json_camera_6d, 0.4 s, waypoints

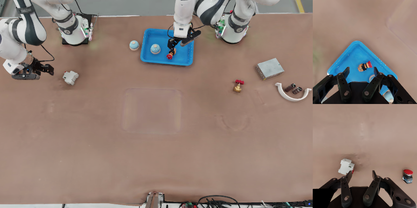R -627 -175 1056, 1 21 98, -100 2 1, 68. L 126 -339 1100, 1 35 94, -80 57 -21, 80. Camera 1039, -2 -34 -94
{"right": {"position": [-0.627, -0.175, 1.056], "rotation": [0.015, 0.978, -0.208, -1.000, 0.016, 0.006], "gripper": 0.068}, "left": {"position": [0.126, -0.339, 1.100], "rotation": [0.602, 0.747, -0.282, -0.799, 0.565, -0.207], "gripper": 0.080}}

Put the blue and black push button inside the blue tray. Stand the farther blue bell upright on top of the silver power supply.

{"right": {"position": [-0.775, -0.237, 1.084], "rotation": [0.138, 0.976, -0.169, -0.990, 0.135, -0.030], "gripper": 0.073}, "left": {"position": [-0.002, -0.382, 1.144], "rotation": [0.346, 0.934, -0.092, -0.936, 0.336, -0.106], "gripper": 0.080}}
